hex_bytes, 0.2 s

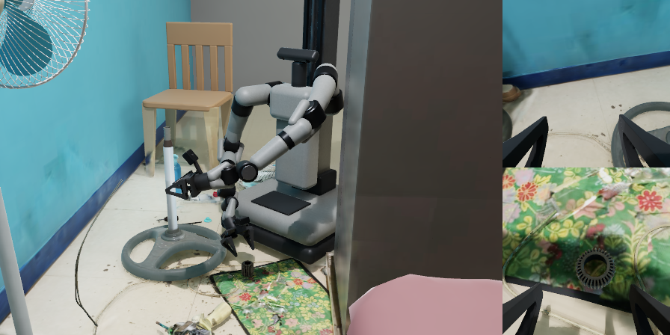R -27 936 1649, 43 71 -56, -82 4 -57, 75. L -255 612 1483, -95 26 19, 21 7 97, 60. Camera 1021, 0 34 94, 100 0 0

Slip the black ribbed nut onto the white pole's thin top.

89A83389579E7FC7E12A0800800800800800800502
